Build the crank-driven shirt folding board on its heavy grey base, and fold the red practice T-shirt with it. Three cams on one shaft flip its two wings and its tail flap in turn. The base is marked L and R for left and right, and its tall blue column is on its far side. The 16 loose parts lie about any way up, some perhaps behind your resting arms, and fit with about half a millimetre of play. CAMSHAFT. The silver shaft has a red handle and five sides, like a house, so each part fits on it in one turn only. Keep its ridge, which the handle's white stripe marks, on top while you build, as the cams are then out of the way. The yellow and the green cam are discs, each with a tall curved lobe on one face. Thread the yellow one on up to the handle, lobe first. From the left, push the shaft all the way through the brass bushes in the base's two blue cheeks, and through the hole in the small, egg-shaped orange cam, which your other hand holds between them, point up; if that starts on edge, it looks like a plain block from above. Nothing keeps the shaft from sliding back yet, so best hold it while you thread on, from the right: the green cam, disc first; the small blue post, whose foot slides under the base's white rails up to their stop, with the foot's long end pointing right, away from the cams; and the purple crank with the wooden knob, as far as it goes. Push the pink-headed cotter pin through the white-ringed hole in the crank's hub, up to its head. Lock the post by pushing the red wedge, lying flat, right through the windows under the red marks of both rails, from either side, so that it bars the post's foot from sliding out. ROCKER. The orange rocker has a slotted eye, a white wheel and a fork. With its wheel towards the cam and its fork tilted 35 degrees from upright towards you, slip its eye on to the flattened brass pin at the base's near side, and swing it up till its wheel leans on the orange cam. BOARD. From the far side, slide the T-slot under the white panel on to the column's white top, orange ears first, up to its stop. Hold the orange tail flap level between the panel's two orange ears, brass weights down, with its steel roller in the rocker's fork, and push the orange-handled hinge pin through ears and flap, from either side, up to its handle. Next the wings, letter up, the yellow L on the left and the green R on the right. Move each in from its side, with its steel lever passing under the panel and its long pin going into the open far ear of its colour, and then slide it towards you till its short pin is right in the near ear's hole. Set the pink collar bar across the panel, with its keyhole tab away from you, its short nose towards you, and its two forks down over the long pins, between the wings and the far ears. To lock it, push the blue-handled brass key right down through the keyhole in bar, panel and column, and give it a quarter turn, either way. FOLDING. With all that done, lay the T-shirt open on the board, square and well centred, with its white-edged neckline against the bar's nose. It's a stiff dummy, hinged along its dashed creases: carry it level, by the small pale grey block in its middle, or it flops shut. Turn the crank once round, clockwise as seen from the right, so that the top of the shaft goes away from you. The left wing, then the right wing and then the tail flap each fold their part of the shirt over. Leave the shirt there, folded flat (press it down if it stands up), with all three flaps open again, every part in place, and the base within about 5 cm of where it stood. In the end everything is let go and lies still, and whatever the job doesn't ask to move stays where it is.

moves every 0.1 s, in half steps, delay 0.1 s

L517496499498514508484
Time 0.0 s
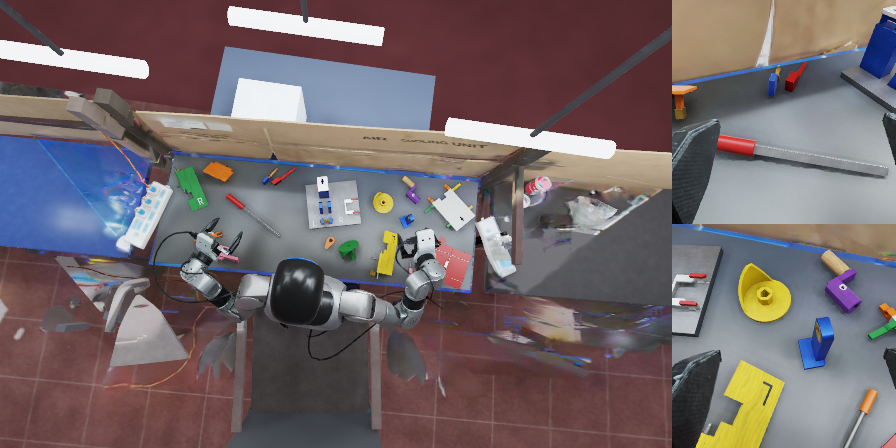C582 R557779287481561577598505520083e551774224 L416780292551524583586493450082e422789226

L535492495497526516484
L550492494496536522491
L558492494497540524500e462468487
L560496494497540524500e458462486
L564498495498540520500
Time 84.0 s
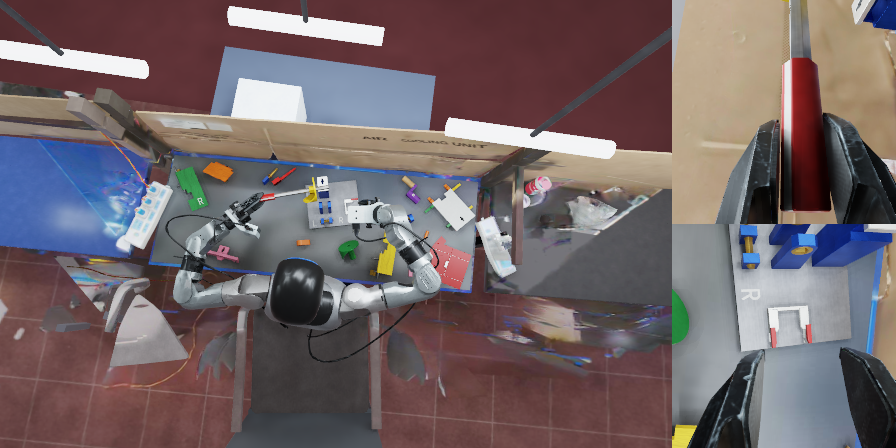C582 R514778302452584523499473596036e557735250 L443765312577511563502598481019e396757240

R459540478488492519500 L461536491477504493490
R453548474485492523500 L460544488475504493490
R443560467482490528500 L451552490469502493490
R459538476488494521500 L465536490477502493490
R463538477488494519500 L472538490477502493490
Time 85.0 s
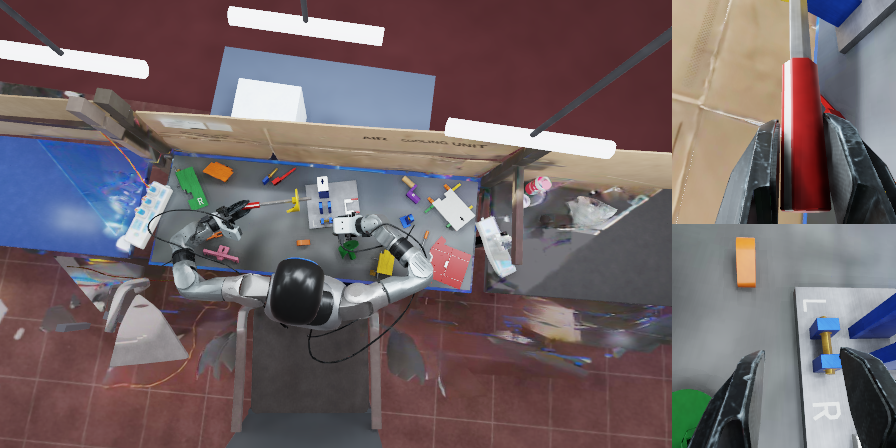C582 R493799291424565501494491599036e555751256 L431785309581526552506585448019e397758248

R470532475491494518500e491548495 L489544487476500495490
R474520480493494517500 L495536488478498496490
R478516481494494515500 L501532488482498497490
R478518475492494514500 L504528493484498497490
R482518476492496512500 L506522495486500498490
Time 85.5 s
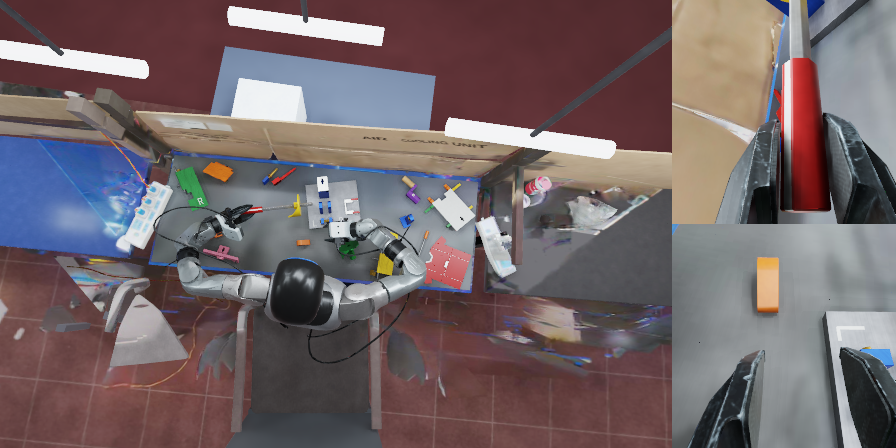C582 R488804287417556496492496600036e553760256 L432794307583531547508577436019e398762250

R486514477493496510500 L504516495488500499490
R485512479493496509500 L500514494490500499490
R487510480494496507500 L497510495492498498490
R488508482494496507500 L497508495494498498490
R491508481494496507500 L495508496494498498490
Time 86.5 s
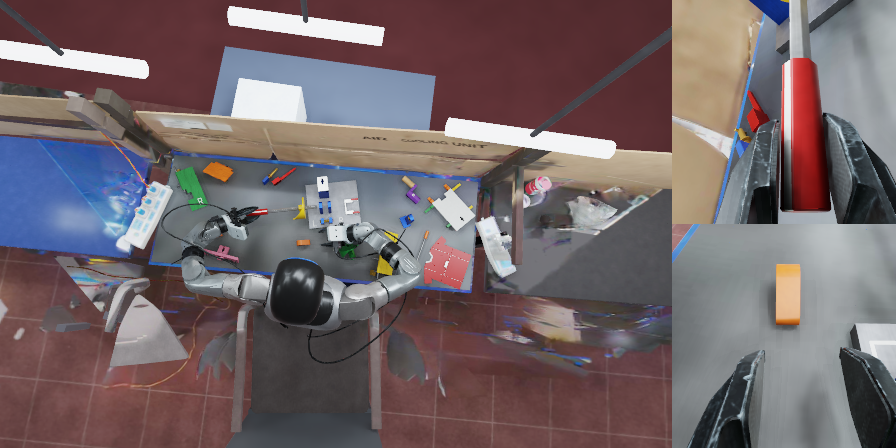C582 R485808284414550492490498599036e551765256 L435799307583534543507571430019e399764251

R496500486 L493498496
R495500488 L493498496
R495500488 L491498495
R495500488 L490498497
R495500488 L490498497
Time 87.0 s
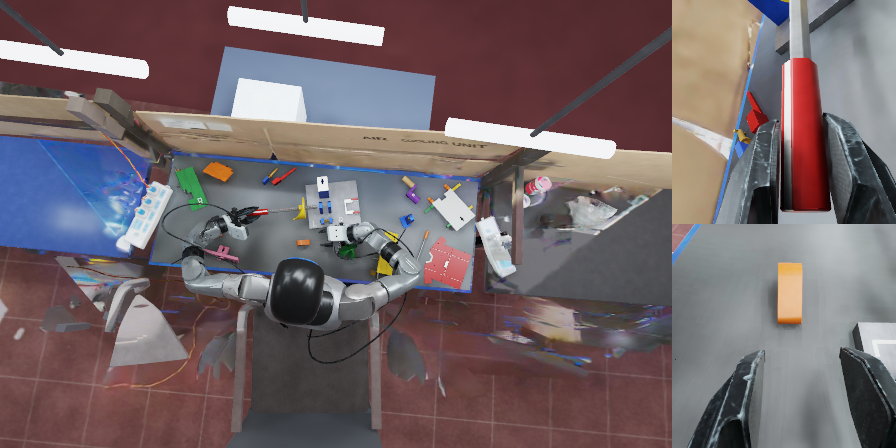C582 R485808284414550491489499599036e551765256 L435799307583534543507571430019e399764251

R495500488 L491498495
R495500490 L491498495
R496498493 L490498497
R497498495 L490498497
R497498495 L490498497
R497498495 L491498495
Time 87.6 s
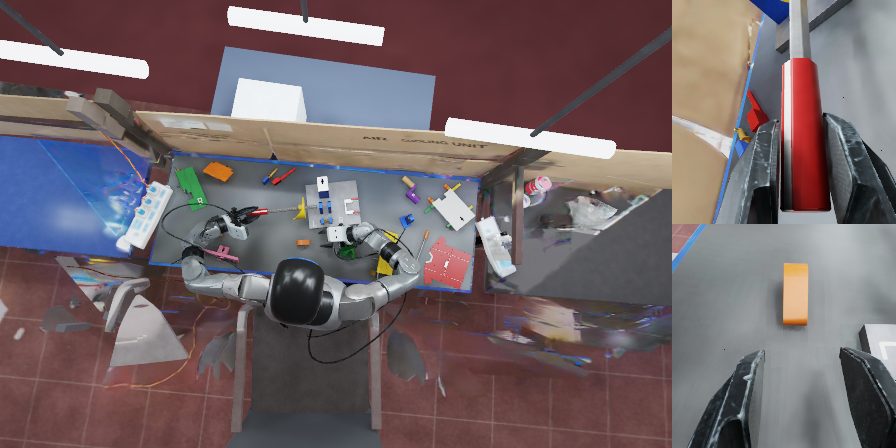C582 R484808283414550490488500599036e551765256 L434799307583534543507571430019e399764251

R497498495 L493498496
R497498495 L493498496
R499498498 L493498496
L493498496
L493498496
L492496498
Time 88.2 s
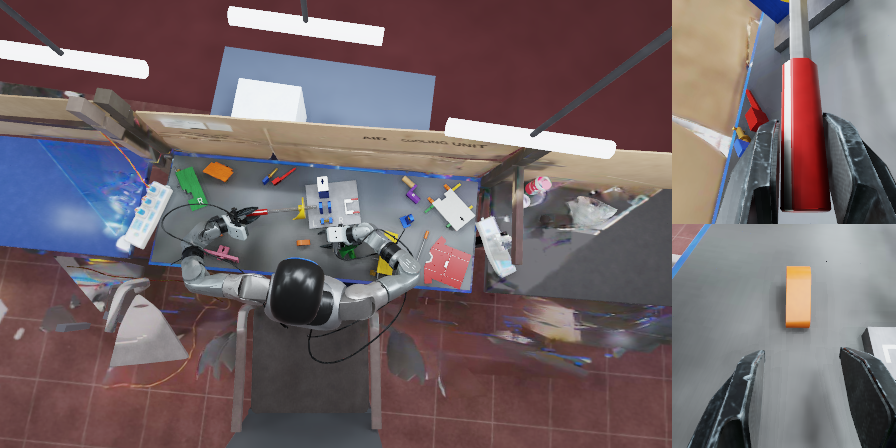C582 R484808283414550490488500599036e551765256 L434799306583535543507571430019e399764251

L494498498
L494498498
L496500499
L496500499
L496500499
R484510497 L496500499
R470518497 L496500499
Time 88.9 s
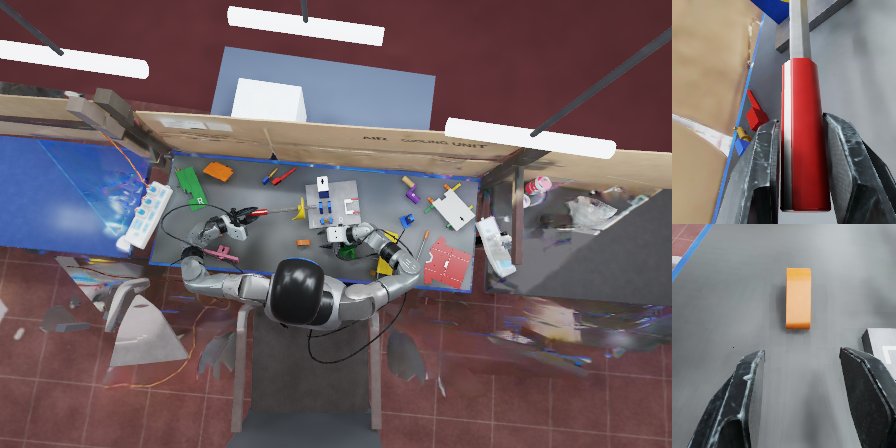C582 R483808283413549489488500599036e550766256 L434799306583534544508571430019e399764251

R468522497 L496500499
R476522497 L496500499
R480520496
R482516497501500498500
R488514499
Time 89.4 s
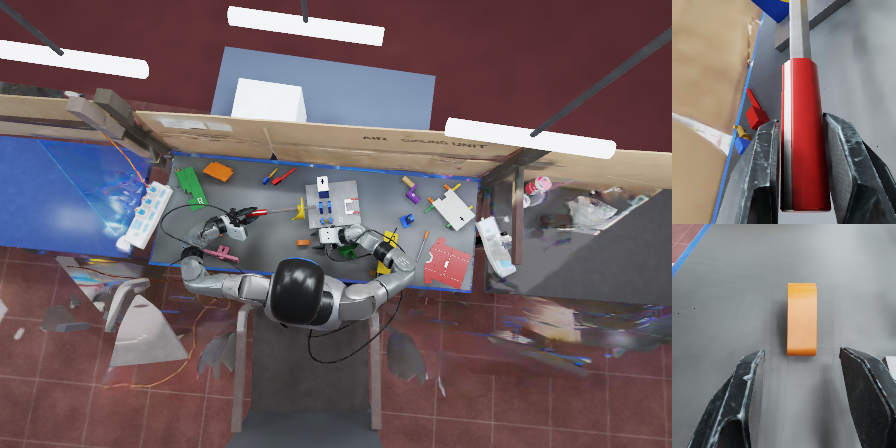C582 R477811282413548489488501599036e547769258 L434799306583534544508571430019e399763251

R490512499
R488512497
R488512497
R488512497
R490512497
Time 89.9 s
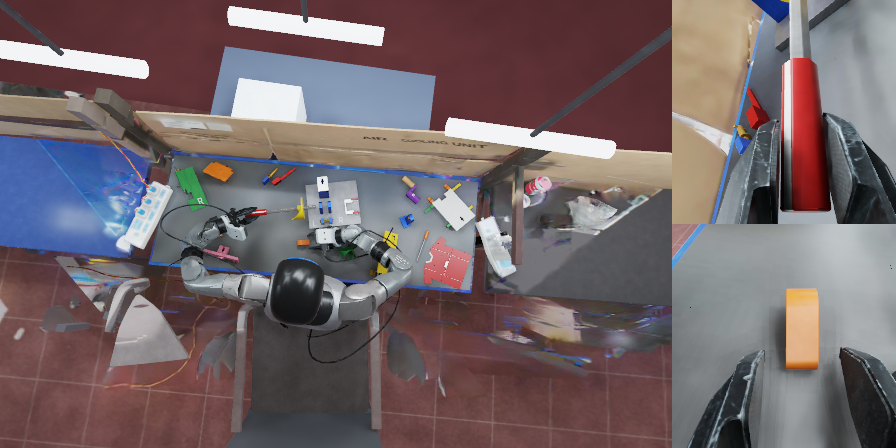C582 R474813282413548489488501599036e546771258 L434799306583534544508571430019e399763251

R494508498501500498463
R498506499501500498463
R499504498501500498478
R499506498501500498484
R499506498501500498484
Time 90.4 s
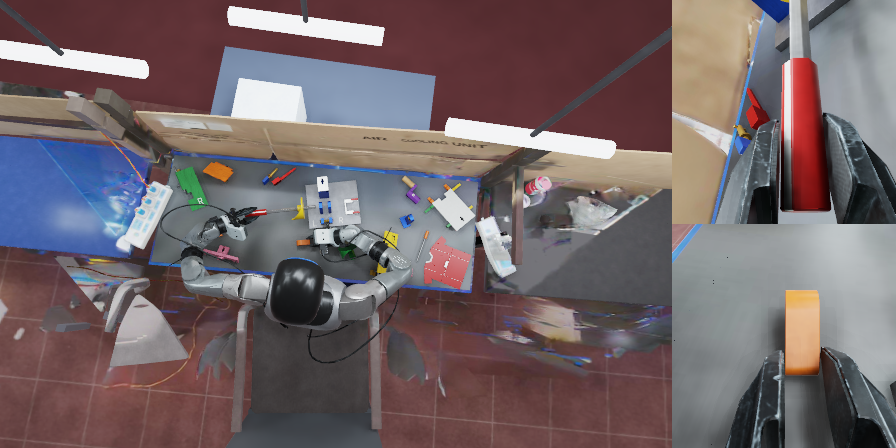C582 R473813282413548490489501599016e545771259 L434799306583534544508571430019e399763251

R499504498501498498484
R501504498
R501506498
R501504498
R501504498
R501504498
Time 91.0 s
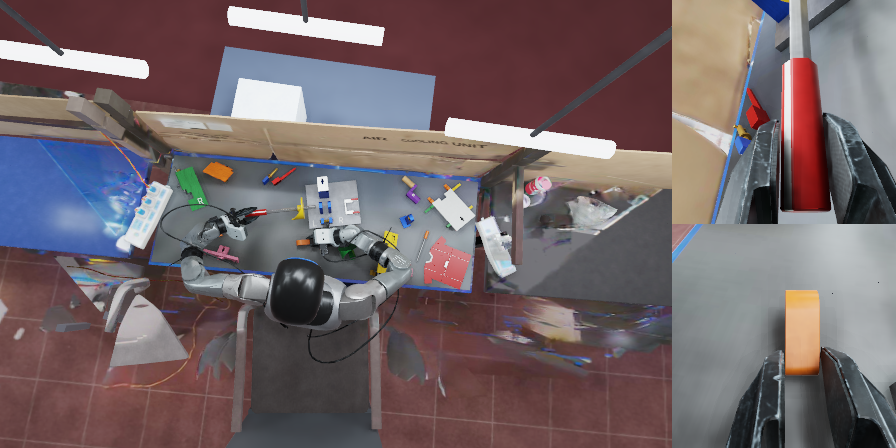C582 R473813282413547490489501599016e545771259 L434799306583534544508571430019e399763251

R501504498
R501506498
R501504498
R501504498
R501504498
R501504498
R501504498
R501504498
R501504498
R500480500
R501456498500500500490
R513446499511488497490
R518440503523478498490
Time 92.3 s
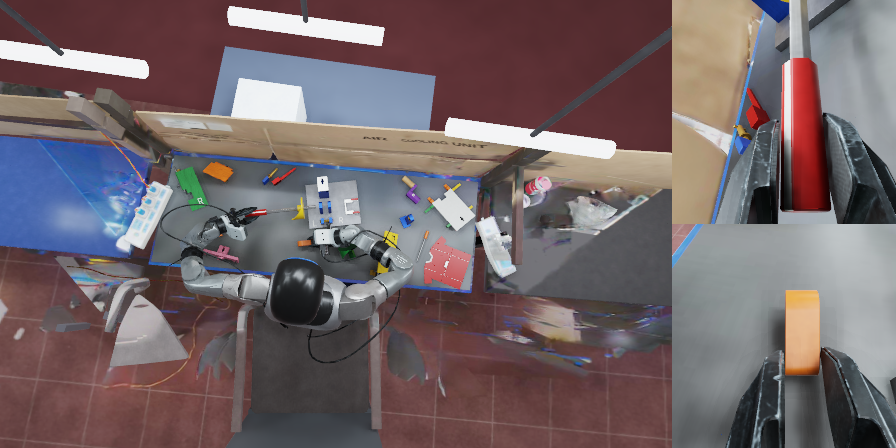C582 R475810281415552489487500599016e547768259 L434799306583534544508571430019e399763251

R522446504533470495490
R526452505535468493490
R524452505536468492490
R525454507536470490490
R523452509536470490490
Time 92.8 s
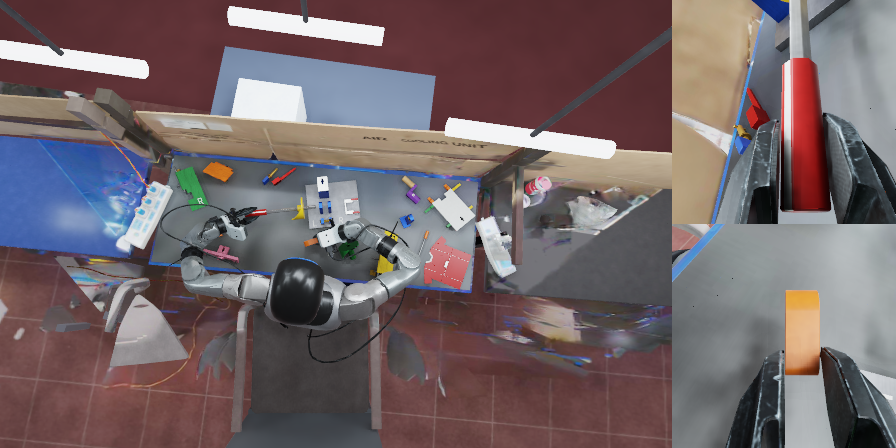C582 R482802282424563484464480591016e551759261 L434799306583534544508571430019e399763251

R522454510537470488490
R521456512537470486490
R521458512537470486490e506476500
R519458514538472484490e504478499
R520458518538474484490
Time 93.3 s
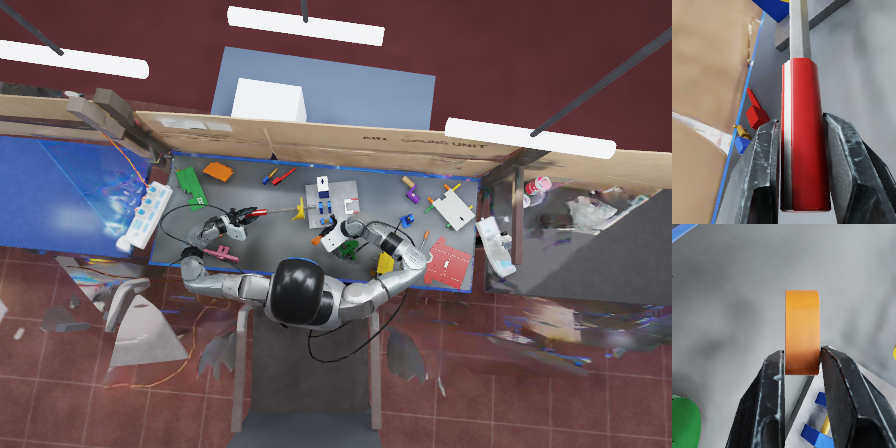C582 R488794284437576486443466574016e552752261 L434799306583534544508571430019e399763251

R522460519539476480490
R519462520537476479490
R519462520537476479490
R519464520537476479490
R519466522538478478490
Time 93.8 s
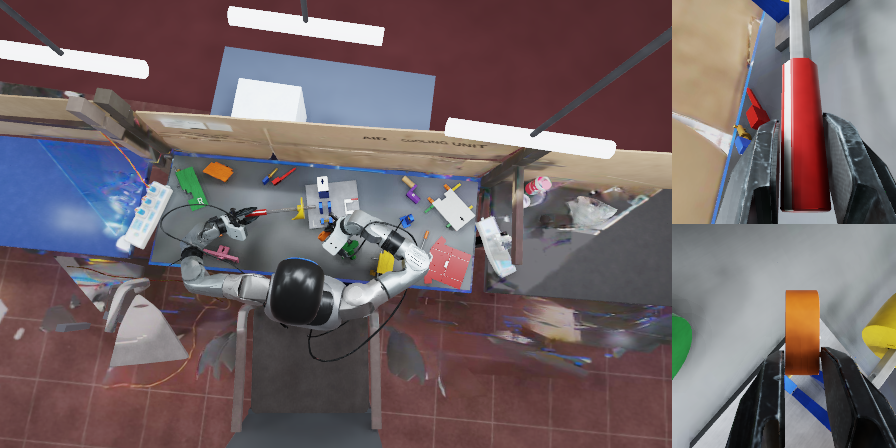C582 R493788288452588498425460553016e553746262 L434799306583534544508571430019e399763251

R516466523538478478490
R516466525538480478490
R518466526538482476490
R515468527538482476490
R515470529538484476490
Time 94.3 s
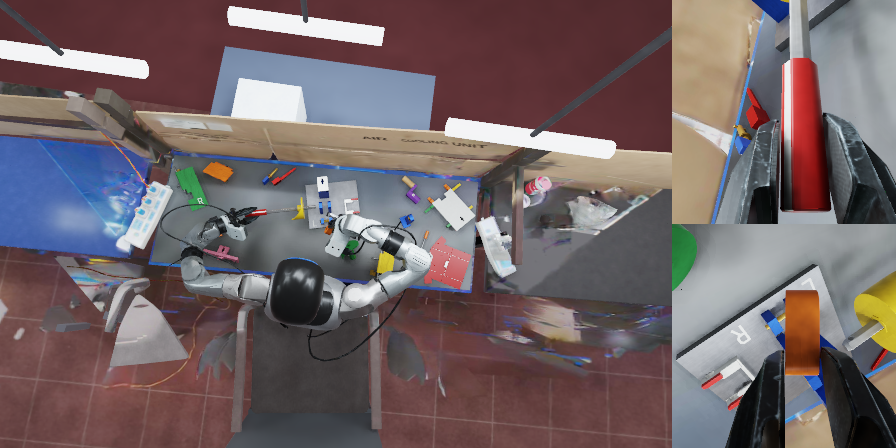C582 R496782292469593517412465531016e552740263 L434799306583534544508571430019e399763251

R512470531539484474490
R510470532539484474490
R507474533539484474490
R507478535539488474490
R502482538541488474490
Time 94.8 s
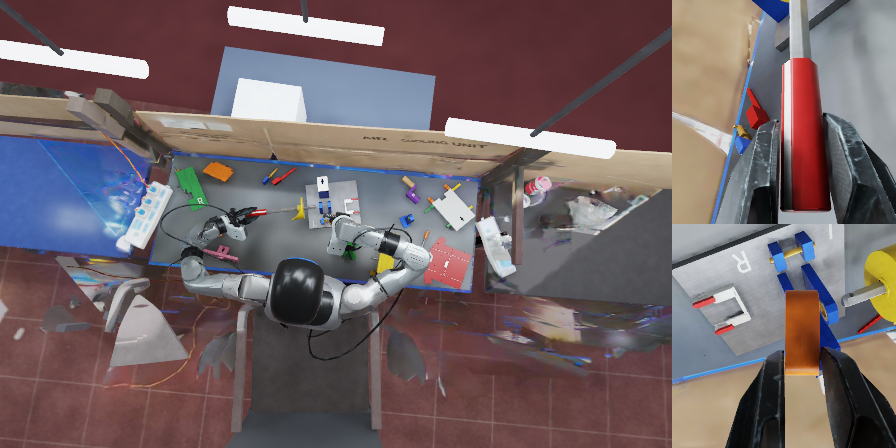C582 R498777298484590540403478511016e550738265 L434799306583534544508571430019e399763251

R499482539541488474490
R492490543540488476490
R484496547540486476490
R476506539532488482490e471498529
R480508532524492488490e474494524
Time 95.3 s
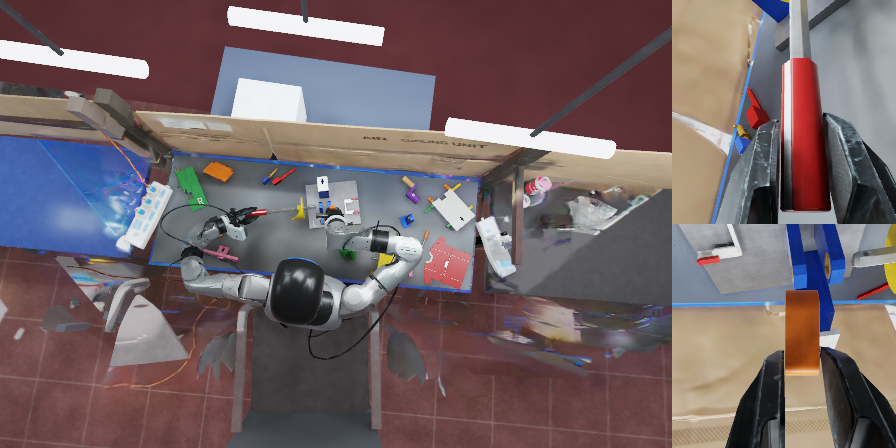C582 R495777306492579561400493496016e545738270 L434799306583534544508571430019e399763251

R485510525517494492490
R486512519512494495490
R489506518512496495490
R491504516509498496490
R492504514507498496490e487492509
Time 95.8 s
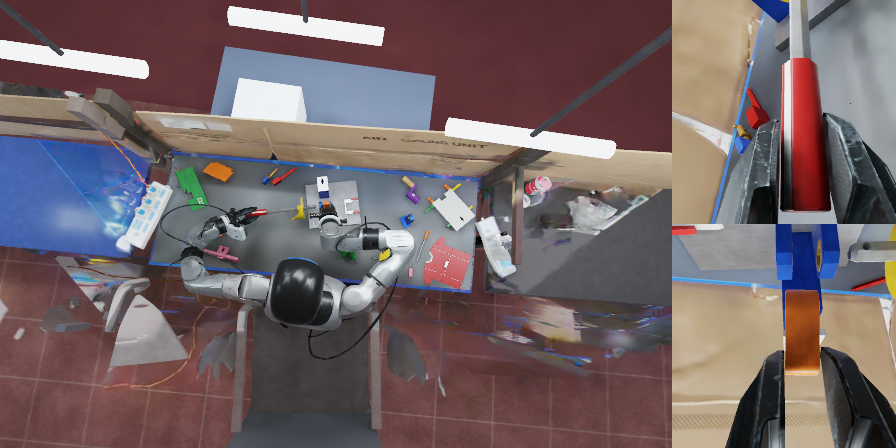C582 R491780308491573567401497490016e541738274 L434799306583534544508571430019e399763251

R492504514507498496490e487490509
R492504514507498496490
R494502513507498498490
R497496512506500500490
R499494510
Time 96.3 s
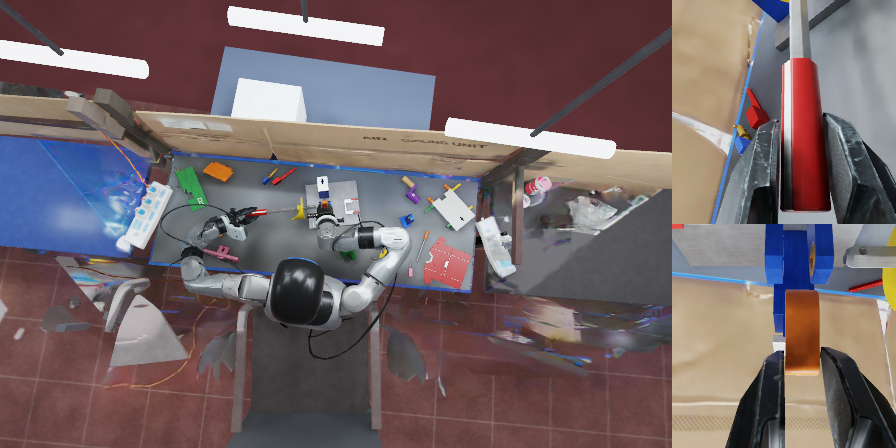C582 R489781309492572569401500489016e539738276 L434799306583534544508571430019e399763251

R500494508
R502496509
R502496507
R500496506
R500496506
R500496506
R500496506
R500496506
R500496506
R500496506
R499496504
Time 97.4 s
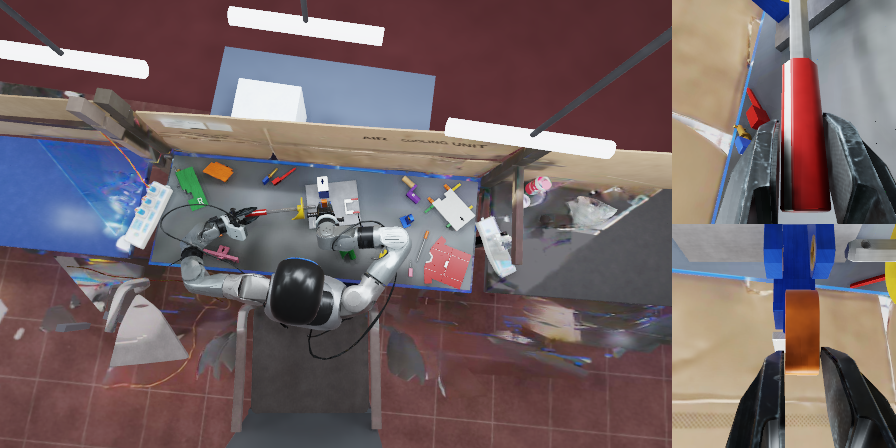C582 R489781310493571570401500490016e539738276 L434799306583534544508571430019e399763251

R499496502
R499496502
R499496502
hold
hold
R499496502
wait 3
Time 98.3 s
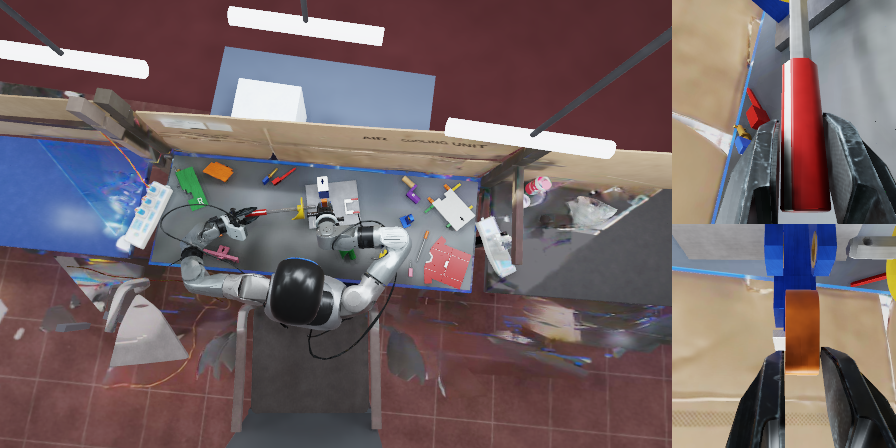C582 R489781310492571570401500489016e539739276 L434799306583534544508571430019e399763251

hold
R500504500
R501510498
R501510498498500499490
R501516496
R501518496496502499490
R501516496e493494504
R501510498e493490502
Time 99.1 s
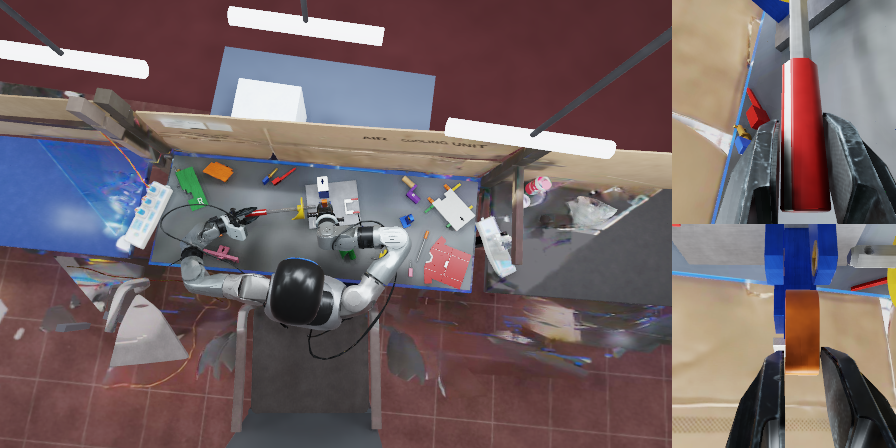C582 R489783310493571570401500490016e539739276 L434799306583534544508571430019e399763251

R501506498
R502508494
R499506496
R499504496
R499504496
R499504496
R499504496
R499504496
R499502496
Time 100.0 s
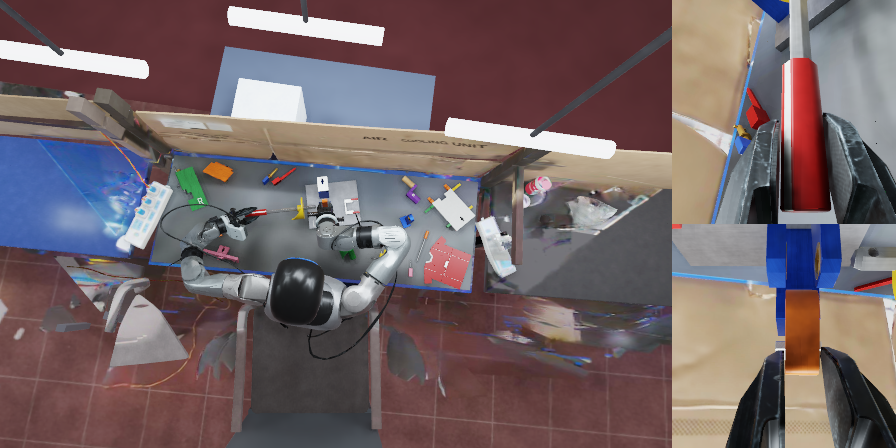C582 R490783311494571570400500491016e538738276 L434799306583534544508571430019e399763251

hold
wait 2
R498504499
R498508499
R500510500
R502510501
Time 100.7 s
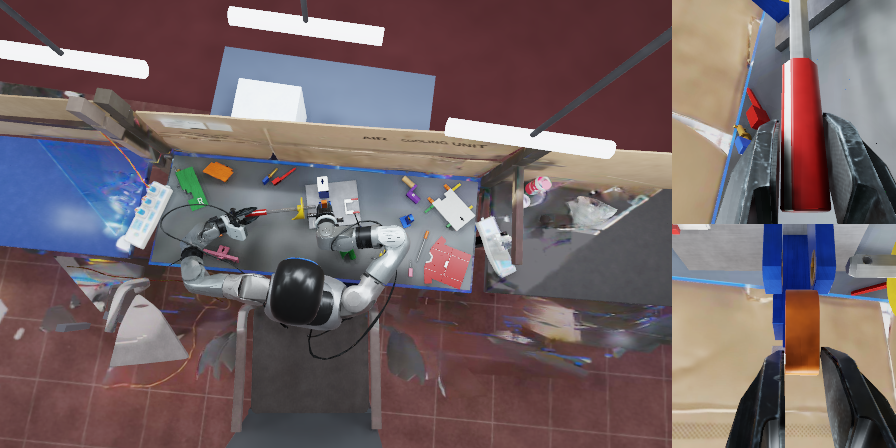C582 R489784310493572569401500490016e538738277 L434799306583534544508571430019e399763251

R501508502
R501508502
R501508502e498494501
R502510501e498494501
R501510502
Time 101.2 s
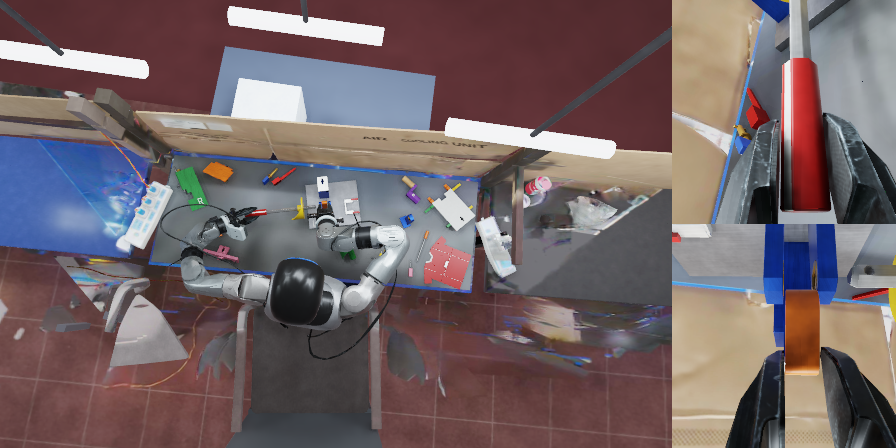C582 R489786310493571570400500490016e537739277 L434799306583534544508571430019e399763251

R501516502
R499514504
R501514502
R501514502
R499516502
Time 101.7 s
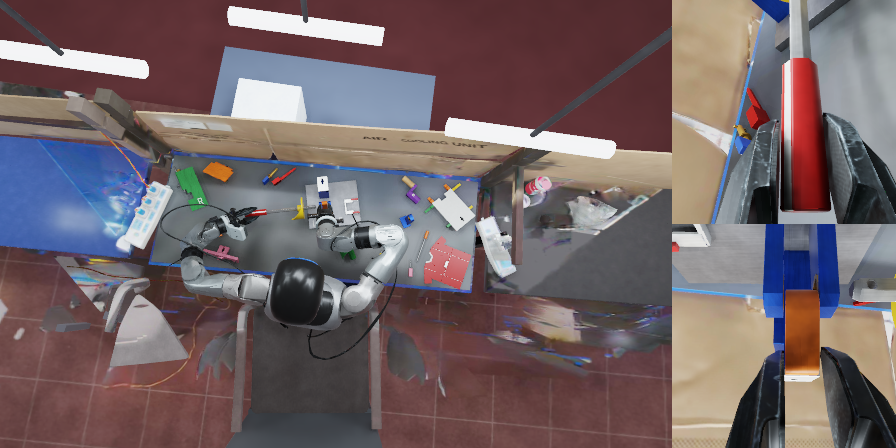C582 R489788310493572569400500490016e537740277 L434799306583534544508571430019e399763251

R499516502
R499514502
R499510502
R501508502
R499506502
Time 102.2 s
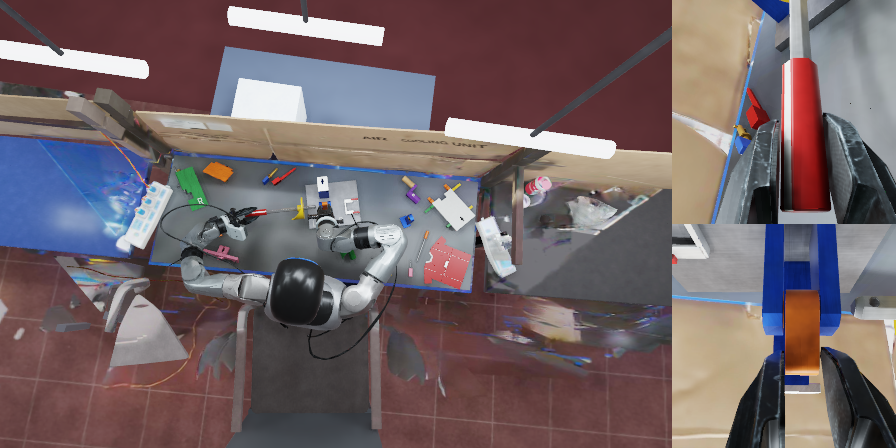C582 R489791310494572569400501490016e536741278 L434799306583534544508571430019e399763251

R499504502
hold
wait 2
L502498501
L506498500
R500502500 L510498501499502498490
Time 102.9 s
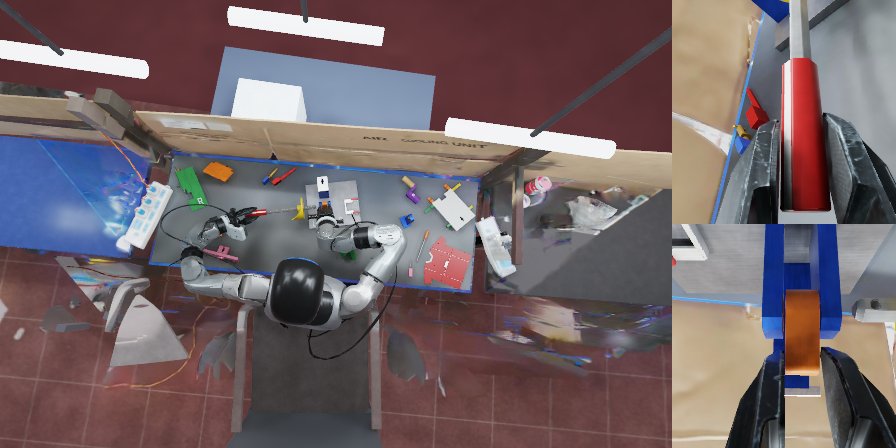C582 R489791310494572570400500490016e536742278 L434799306583534544508570429019e399763251

R502504501 L510498501
L506500502
hold
hold
hold
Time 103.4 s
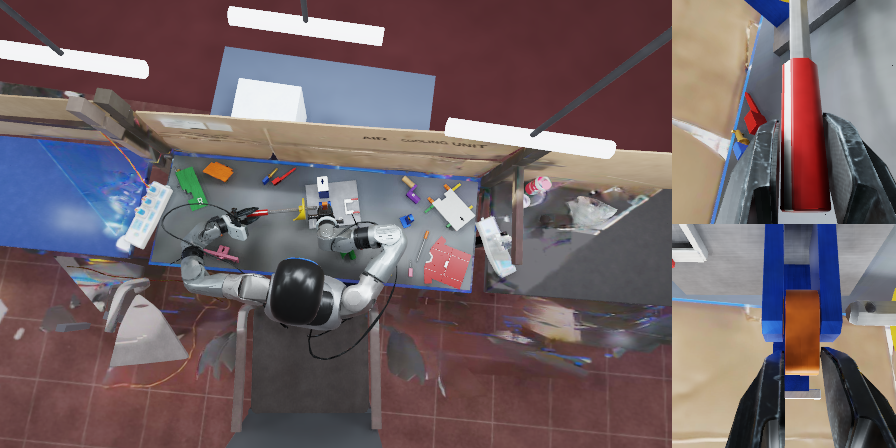C582 R489792310493572570400500490016e536742278 L435798306584535543507570429019e399763251

hold
hold
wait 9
L504500501
L508500502
L510498501
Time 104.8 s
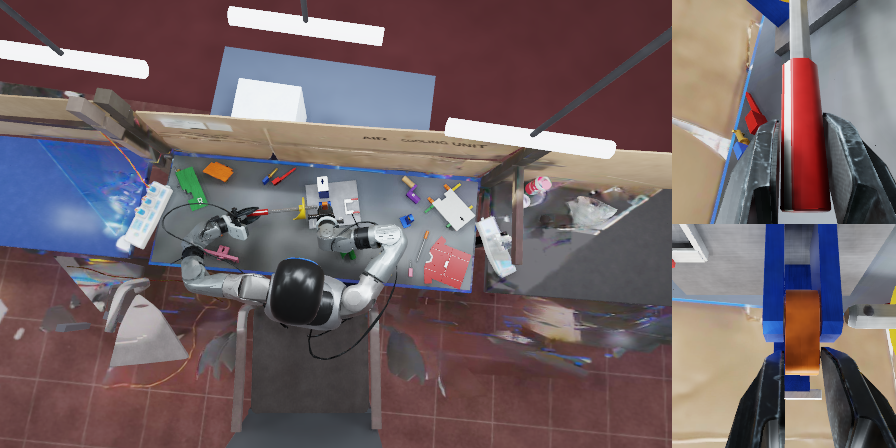C582 R489792310493572570400500490016e536742277 L435798307584534543509570429019e399763251

L509500498
L507500498
L506500500
L507500498
L506498500
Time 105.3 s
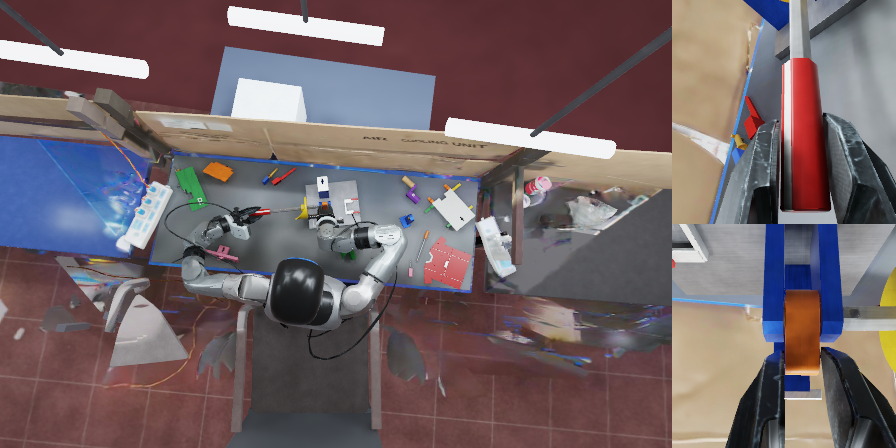C582 R489792310493572570400500490016e536742277 L437799307584534543509569429019e399763251

L506498500
L506498500
L508498500
L508496500
L508496500
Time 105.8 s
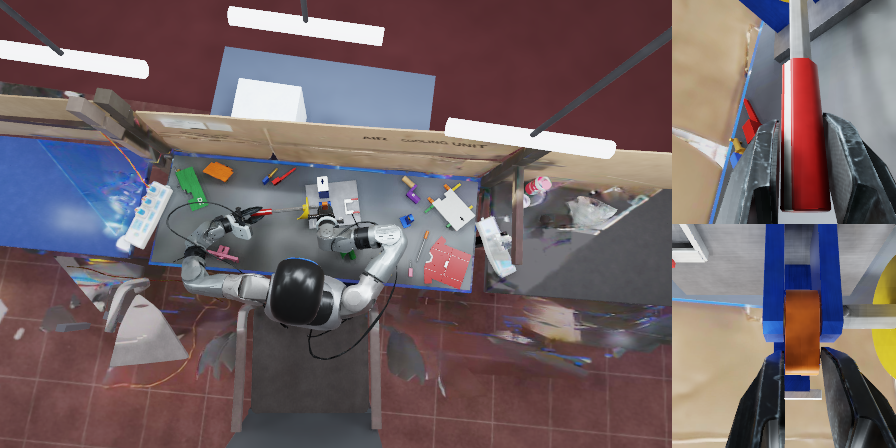C582 R490792310493572570400500490016e536742277 L438799307584534543509569428019e399763251

L506496500
L506498500
L506498500
L508498500
L508496500
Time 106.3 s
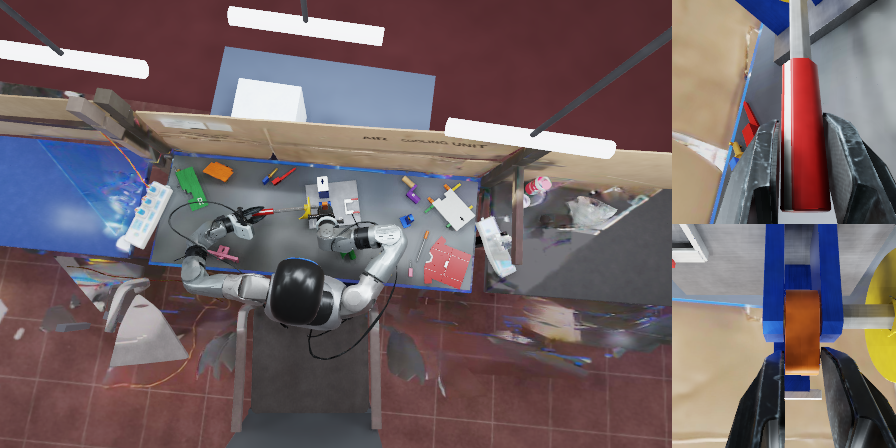C582 R490792310493572570400500490016e536742277 L440799307584534543509569428019e398763251

L508496500
L508498500
L500500500500500500490
hold
hold
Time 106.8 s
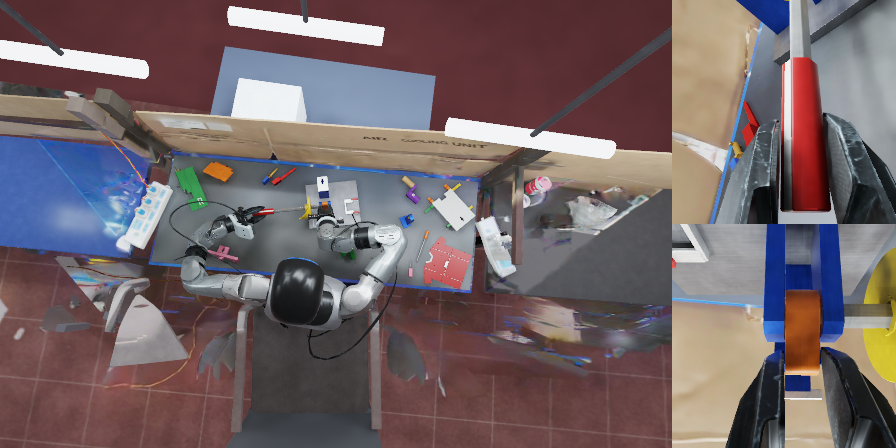C582 R490792310493572570400500490016e536742277 L440799307583535543508569428019e398762251

hold
R497500503501498502490 L504496501506502500490
R494500507 L506494502511502499490
R493500509 L508494502513504499490
R494498505 L508494500507504498490
R500500500500500500490 L500500500500500500490
hold
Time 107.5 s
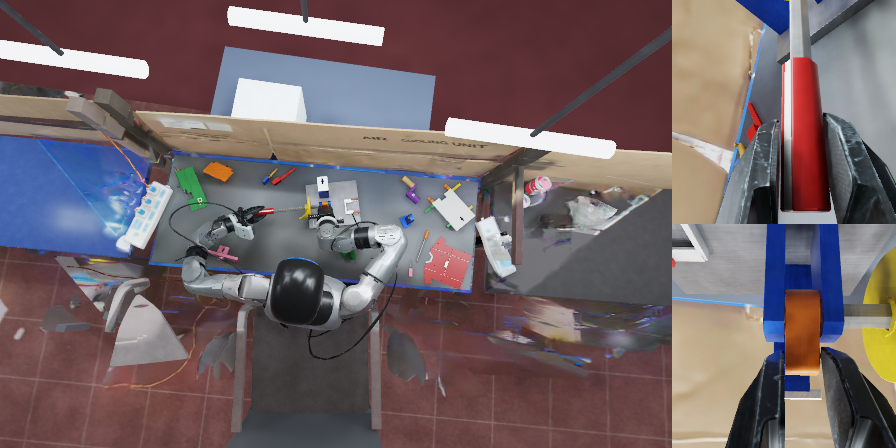C582 R490792310493571570401501490016e537742277 L440799308583533544508572431019e399763251

R500498500
hold
hold
R498502501 L504498501504502499490
R496504505 L506494502508504500490
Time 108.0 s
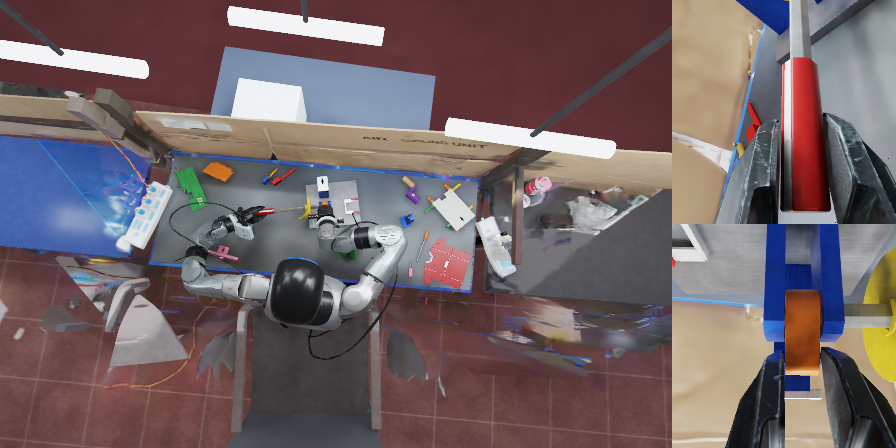C582 R490792310493571570401500490016e537742277 L440799307583533544508572431019e399763251

R495504503 L506496502508504500490
R496500501 L506496500504502499490
R500500500 L500500500500500500490
hold
hold
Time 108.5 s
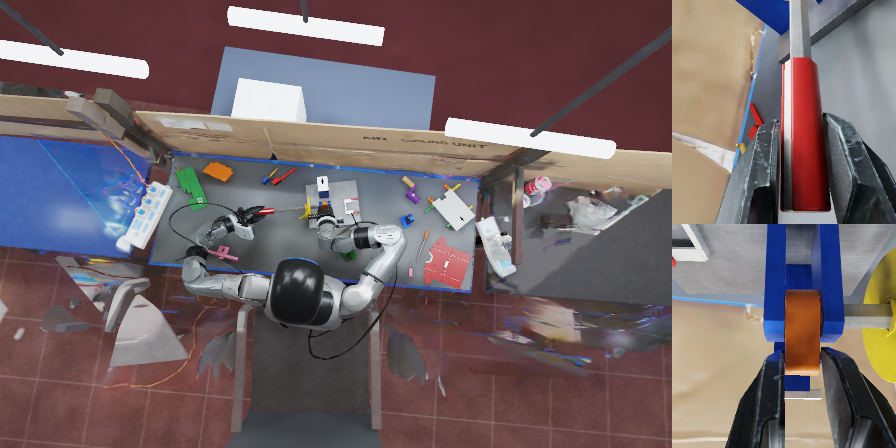C582 R490792310493571570401501490016e536742277 L440799308583533545508573432019e399764251

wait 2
L498500499
L494500498
L495500496496500501490
L498498493492500500490
L499498496492500500490
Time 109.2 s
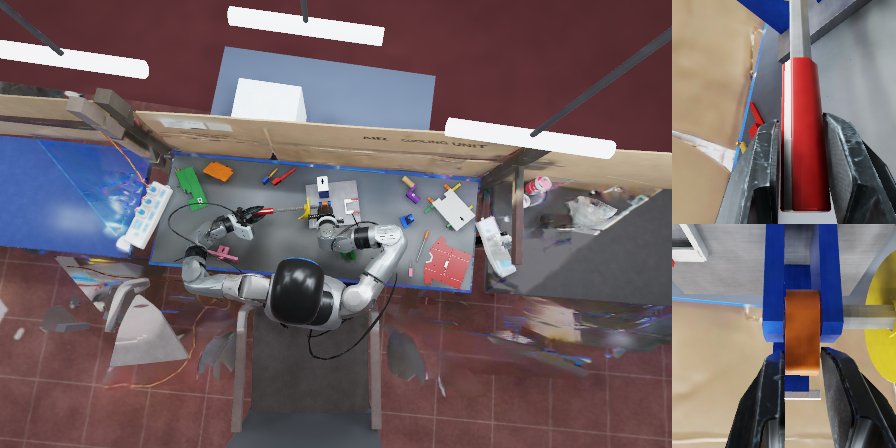C582 R489792310493571570401500489016e537742277 L439798307583534544507572431019e399763251

L501500496
hold
hold
hold
R498496499 L504500499
R498494499500502500490 L507498498
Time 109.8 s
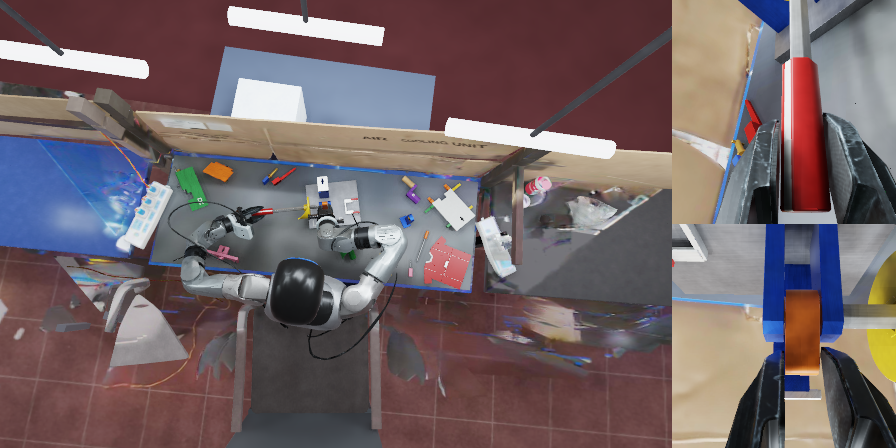C582 R489792310493571570401500490016e537742277 L439798307583535544508570429019e398762251

R498494499 L509498498
R498494499 L507500498
R496494501 L509500498
R496496499 L509500498
R496496499 L509500498
